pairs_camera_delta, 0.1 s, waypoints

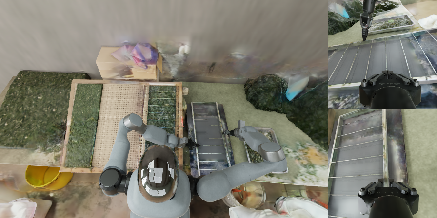R 502 204 1441, -23 15 96, 96 17 21, 14. L 292 298 1388, 82 22 52, 1 91 -41, 3. Camera 1388, 1 -54 -84

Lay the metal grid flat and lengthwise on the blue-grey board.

R: position x=+4 y=+8 z=+5 rotation rx=-0.8 ry=+0.5 rz=+0.3 grip=-14 | L: position x=+2 y=+4 z=+0 rotation rx=-0.2 ry=+0.5 rz=+0.3 grip=-3
